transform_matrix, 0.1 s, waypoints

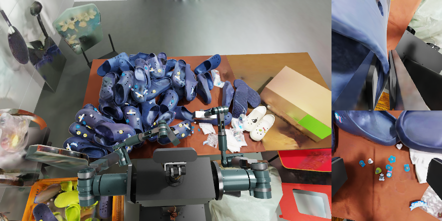R 518 -220 189, 34 19 -92, 1 -98 -19, 80. L 345 -30 214, 4 -28 -96, -87 -48 11, 9. Camera -170 33 1459, 52 -1 -86, -3 -100 -1
right matrix: 0.941 0.014 0.338 0.518 -0.052 -0.981 0.185 -0.220 0.334 -0.192 -0.923 0.189; gripper: 0.080
left matrix: 0.496 -0.868 0.036 0.345 -0.828 -0.485 -0.282 -0.030 0.262 0.110 -0.959 0.214; gripper: 0.009

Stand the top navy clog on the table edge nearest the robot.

right matrix: 0.940 0.014 0.340 0.519 -0.051 -0.982 0.183 -0.223 0.336 -0.189 -0.923 0.191
left matrix: 0.317 -0.942 -0.108 0.323 -0.917 -0.275 -0.291 -0.041 0.244 0.191 -0.951 0.162; gripper: 0.000
